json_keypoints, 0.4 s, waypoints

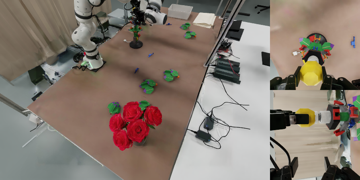R 211 -129 366, -96 19 -18, 18 -3 -98, 59. L 182 -26 377, -1 1 -100, 91 -43 -2, 44. Camera 859 -1159 866, -32 51 -80, 86 50 -3
{"right": {"points": [326.4, -152.0, 387.5, 203.7, -127.5, 405.1, 217.7, -130.0, 327.0]}, "left": {"points": [184.3, -27.0, 497.0, 211.7, -39.3, 376.4, 153.3, -11.9, 377.6]}}

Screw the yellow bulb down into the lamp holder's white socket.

{"right": {"points": [326.4, -152.2, 387.6, 203.5, -127.8, 404.9, 217.8, -130.2, 326.7]}, "left": {"points": [180.6, -22.3, 496.9, 191.9, -27.3, 377.0, 169.8, -17.0, 376.9]}}
